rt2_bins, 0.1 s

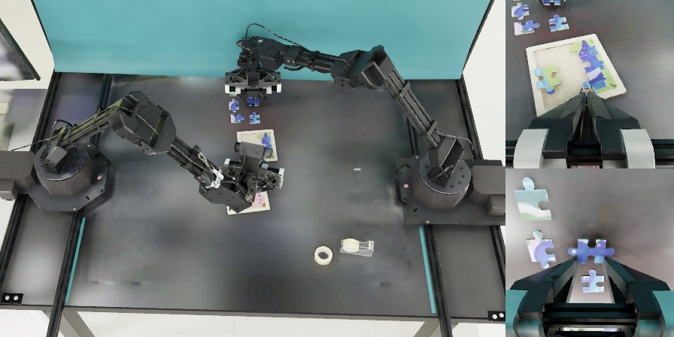R 282 5 21, -1 0 -100, 6 -100 0, 26. L 86 -17 16, 89 -19 -42, -19 -98 3, 0. Camera -773 -23 1254, 56 1 -83, 3 -100 0

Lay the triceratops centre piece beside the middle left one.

0 128 128 128 128 128 128 255 128 128 128 128 128 128 255
